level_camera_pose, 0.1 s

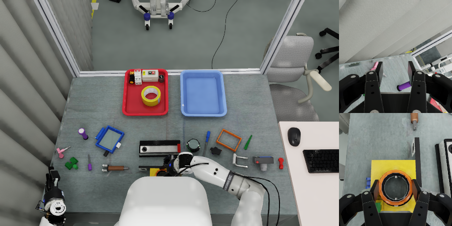R -33 1193 348, -50 87 0, 1 0 100, 61. L -521 1126 341, -42 25 87, 46 -77 44, 43. Camera 1292, 0 87 49, 100 0 0
R492798337450587500501500600061 L370782335458525587546423544043

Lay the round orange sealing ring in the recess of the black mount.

R492799337450586500502501600020 L370782335458525587546423544042
